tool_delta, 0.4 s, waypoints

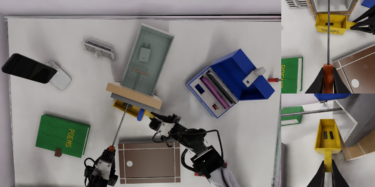R 36 565 -138, -76 52 38, 46 1 89, 16. L -120 503 -254, 19 81 56, 94 3 -35, 21. Camera 599, -2 100 -8, 100 2 0

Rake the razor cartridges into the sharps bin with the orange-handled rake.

R500500500500500500484 L505504505497501499490
